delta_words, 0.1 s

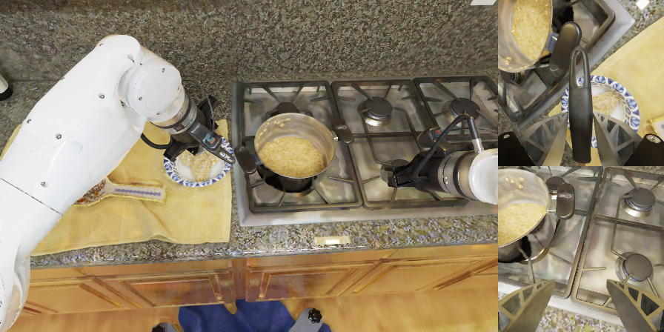R 327 577 368, -18 81 56, 95 1 30, 51. L -81 576 428, 23 93 30, -59 38 -71, 25. Camera 770, 1 84 54, 100 -2 0

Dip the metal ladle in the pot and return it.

R right 0 tipaway 0 open 1 L left 19 down 6 near 7 tipnear 2 ccw 3 tipright 2 close 25
